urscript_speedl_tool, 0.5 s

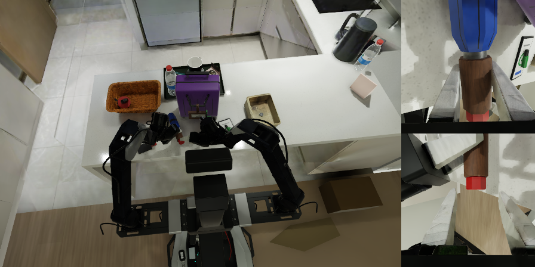R -87 970 458, -76 61 21, 64 77 8, 49. L -137 996 512, 45 77 45, 69 -62 38, 34. Camera 1065, -2 89 46, 100 2 0

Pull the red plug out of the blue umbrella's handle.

speedl(in_tool([-0.004, -0.003, 0.031, 0.00, -0.01, -0.01]), a=5) # right
rq_move(126) # right
speedl(in_tool([0.000, 0.000, 0.000, 0.00, 0.00, 0.00]), a=5) # left
rq_move(255) # left
